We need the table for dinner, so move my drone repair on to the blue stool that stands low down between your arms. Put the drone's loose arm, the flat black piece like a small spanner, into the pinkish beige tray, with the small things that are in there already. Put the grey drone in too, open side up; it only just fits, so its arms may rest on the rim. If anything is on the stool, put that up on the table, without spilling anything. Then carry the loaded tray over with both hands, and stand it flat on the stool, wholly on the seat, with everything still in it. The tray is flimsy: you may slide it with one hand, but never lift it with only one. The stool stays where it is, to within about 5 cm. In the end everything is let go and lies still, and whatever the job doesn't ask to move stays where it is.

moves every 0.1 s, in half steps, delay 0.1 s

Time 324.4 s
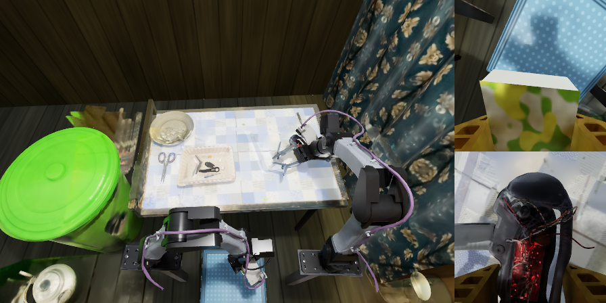C557 R570710383475588541585500552050 L509756286507600493414502449056

L470434520500502504490
L464434521499502507490
L460422523499500507490
L465434520
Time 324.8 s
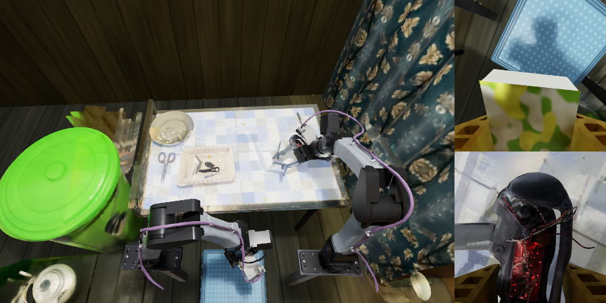C557 R570710383475588541585500552050 L507747289507599493415503448056

L467434519
L467430519499502507490
L472416524500500504490
L483424520
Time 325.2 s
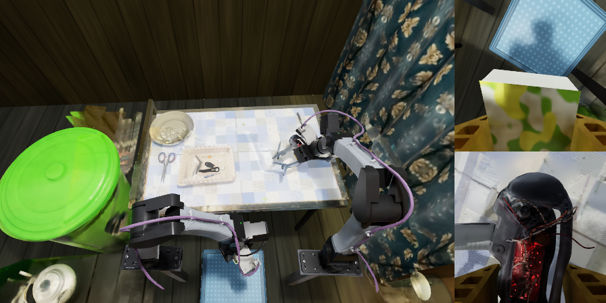C557 R570710383475588541585500552050 L501735292505600493416500445056

L481424524500500500490
L469428527499498503490
L463420533499494503490
L473430525
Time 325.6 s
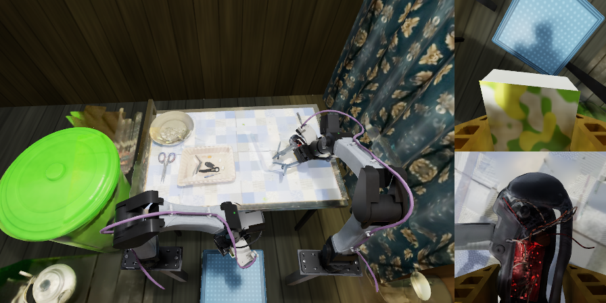C557 R570710383475588541585500552050 L498725295505600493418501443056

L464438530500494500490
L450446535498490501490
L437446544499484503490
L448456534498488501490
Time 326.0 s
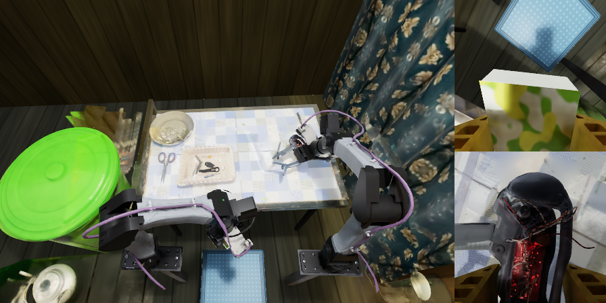C557 R570710383475588541585500552050 L493716301506600494422501437056

L441474530499488503490
L434488534497484504490
L420494541497478504490
L432498531497484504490
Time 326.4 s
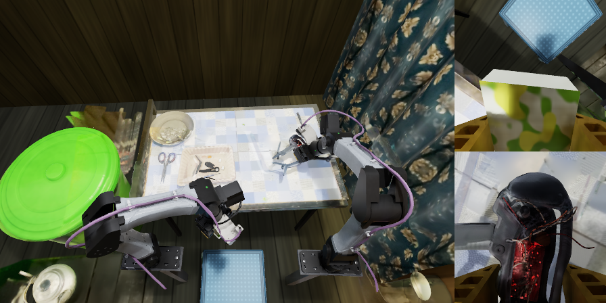C557 R570710383475588541585500552050 L483710309509600496432503426056

L433502528497486504490
L432508531497484504490
L421514539497478504490
L436510529496484502490
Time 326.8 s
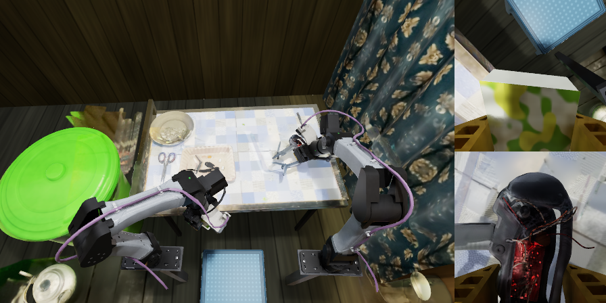C557 R570710383475588541585500552050 L474709315508600497442502419056

L438510528496486502490
L435510531496486502490
L425514537496480502490
L441510526498488501490
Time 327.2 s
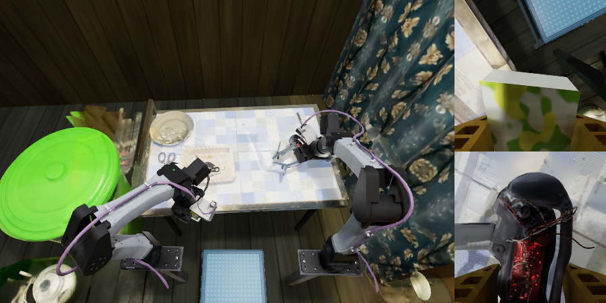C557 R570710383475587541585500552050 L463711322508600498455502410056

L443510525497488499490
L439510530497488499490
L427512538497480499490
L443512530499488498490
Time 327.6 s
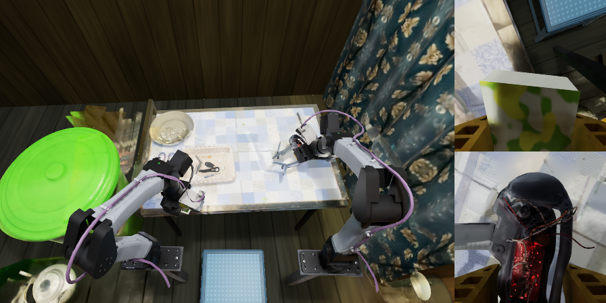C557 R570710383475587541585500552050 L450712329508600499471501404056

L448516529497490499490
L443518534497488499490
L434520546497480499490
L450516542501486497490
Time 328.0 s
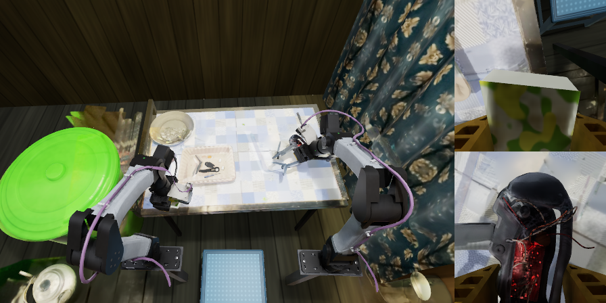C557 R570710383475587541585500552050 L441713333507600499483500402056

L451512548504488498490
L446508557505486497490
L457504552505490497490
L479500542508498498490
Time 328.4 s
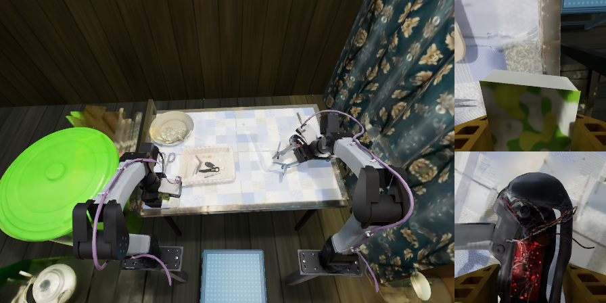C557 R570710383475587541585500552050 L429716338507600497499497400056

L497496529508506498490
L501496524506508499490
L503496523505506497490
L503520523505506497490
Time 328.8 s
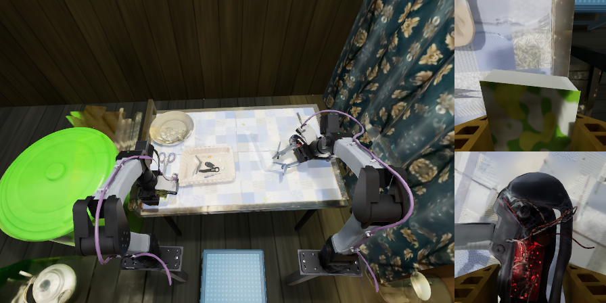C557 R570710383475587541585500552050 L427716340508600498501498400056

L501544520505504497490
L504564512
L504576500
R471502501501498502490 L505568497
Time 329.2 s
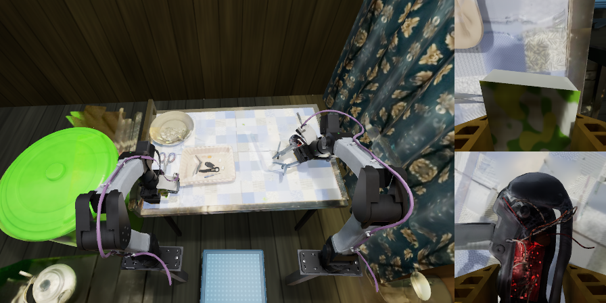C557 R570710383475587541585500552050 L427720343507600501499501400056

R442500501501496502490 L504556500
R417500500502494504490 L504536503
R408500501501494502490 L504524498
R434502503 L503516494
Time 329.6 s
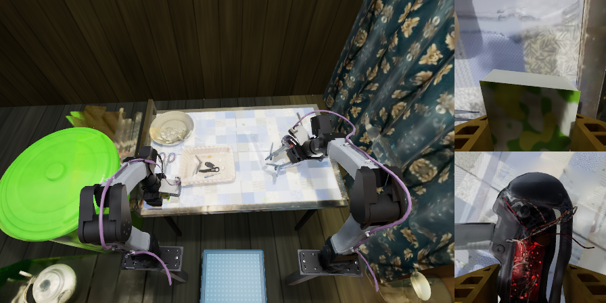C557 R560710382470587540582502557050 L427728344507600501498501400056

R440502506502502499490 L505516488
R438498512504504498490 L505516484495502498490
R441494513505504497490 L505516484495502498490
R433492514507504496490 L504512487495502498522
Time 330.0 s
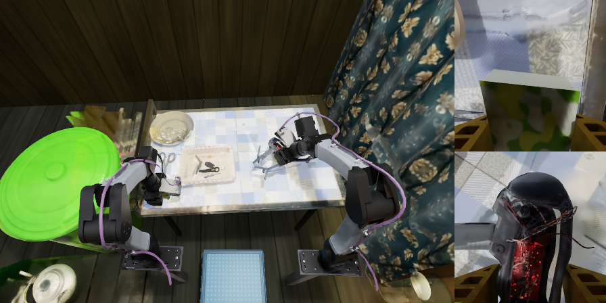C557 R547712380467587537579505561050 L427728344507600502498502400056

R430486521508504498490 L503508492496502497522
R437480526511504499490 L503504496499500498520
R432476531511504499490
R429472532513504500490
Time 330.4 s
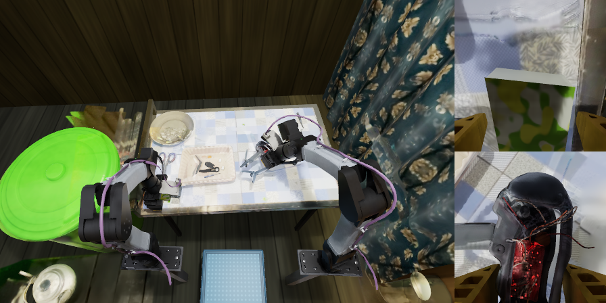C557 R535714378464587534577507564050 L428730343508600500498501400077

R433472532513504500490
R429474528513504500490
R426476527511504499490
R432476529511504499490
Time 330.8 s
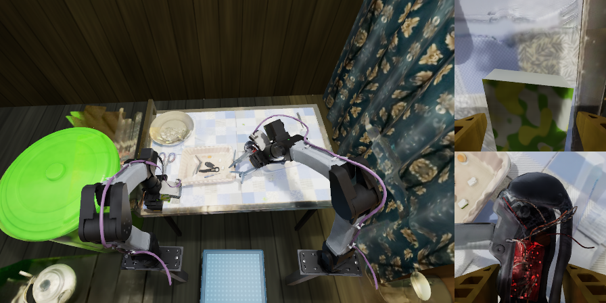C557 R523714379462586534574507566050 L428730342508600500498501400077

R426476527512504501490 L500482500
R427478524512504501490 L498466501
R432476526512504501490 L498456501
R426476527512504501490 L499428507
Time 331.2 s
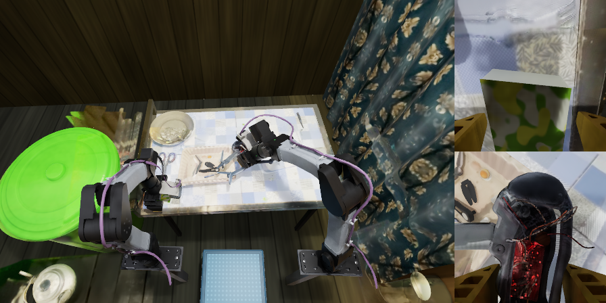C557 R510714379460585533572508569050 L428729342509600499498499400077

R423474526512504501490 L499404512
R430476525511504499490 L499400512
R429480519509504500490 L493414526498498496500
R432482517508504498490 L491432539495496494500
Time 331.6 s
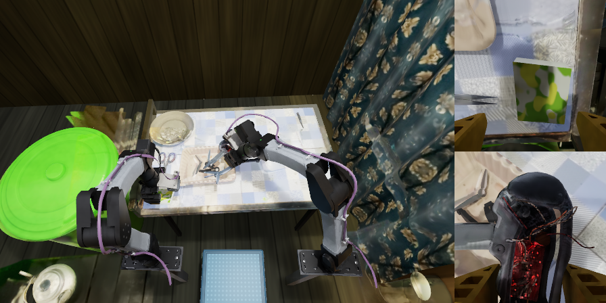C557 R498713380457584533570508571050 L428720345508600502498503400077

R436484515507504496490 L488446551492496493500
R435486514505504497490 L486460559491496491500
R435488509504504495490 L486464564491496491500
R438490510504504495490 L486464564493494490500
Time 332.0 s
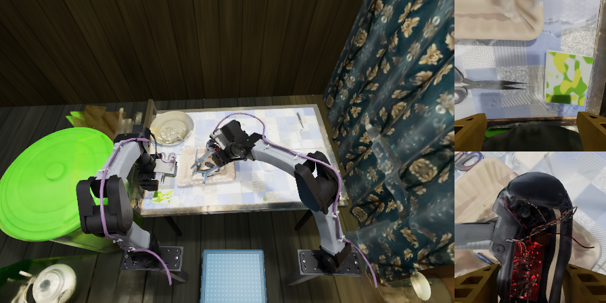C557 R484712381453582534567508574050 L426711357512599502500502400077

R439492509503504494490 L487464566493496490500
R446494508503504494490 L488466556493496490500
R455494508503504494490 L490470546493496490500
R467494506503506492490 L492474533492496493500
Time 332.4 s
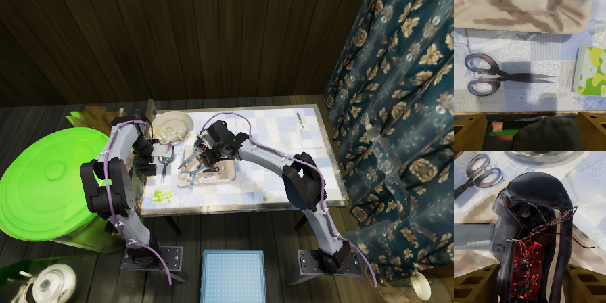C557 R472712381451581533564509576050 L424707370516599503503502400077

R486494507503508492490 L496480513492498493500
R488494508503508492490 L496484509493498495460
R488494508503508492490 L496486505493498495460
R485494510503506494490 L494484510494498497476
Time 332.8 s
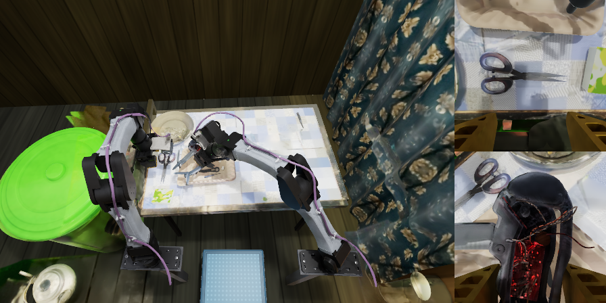C557 R467712380450581532564509577050 L423705374518598502505501400058

R485496506503506494490 L494486510495498496495
R488496504503506494490 L493486508495498496500
R489494506503506494490 L495486507494498497500
R488492506505506493490 L494486510495498498500
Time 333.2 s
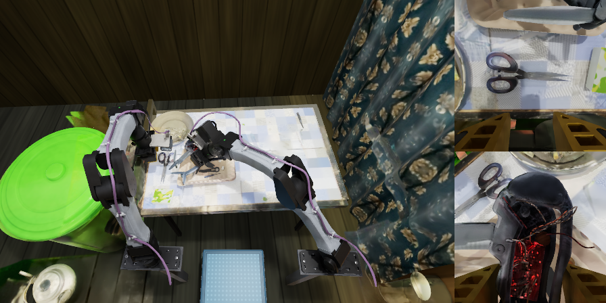C557 R463712381450581531563509577050 L423704377519598501505500400034

R490492507505506493490 L495488507
R497494506503506494490 L496490500
R503496505503508494490 L495492496495500498500
R506496508503508494490 L497492495
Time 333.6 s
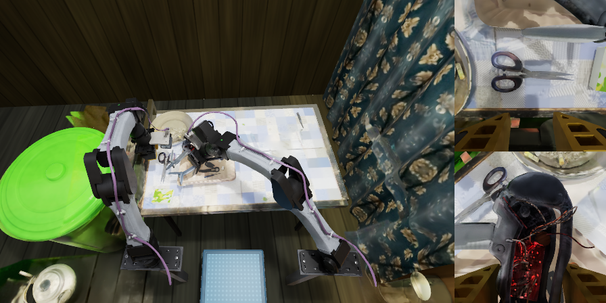C557 R461712381449580531562509578050 L422704378519598501506500400034

R506496508503508494490 L496492497
R506496508505508493490 L496494497
R506496508505508493490 L498496496
R504496507503506494490 L500498496
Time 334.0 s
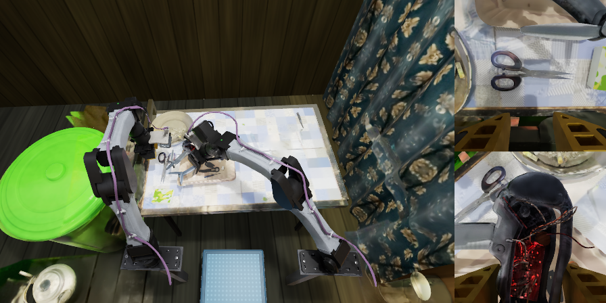C557 R461712381450581532563509577050 L422703378520598500506499400034

R503496505503504496490
R504500503
R504502500
hold
